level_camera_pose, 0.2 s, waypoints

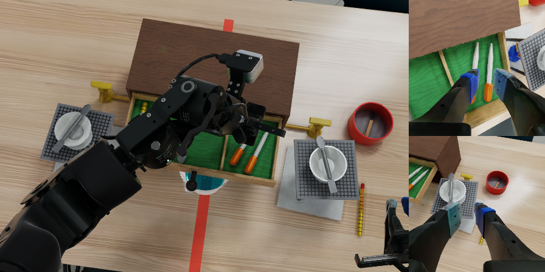R 261 648 119, -9 51 86, 99 0 11, 13. L 75 747 264, 43 89 16, 85 -33 -42, 15. Camera 899, 0 95 31, 100 0 0
R565662280491551586599500511013 L519687316543589516585467458015

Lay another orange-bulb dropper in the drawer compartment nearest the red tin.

L520686316543589517584467458014
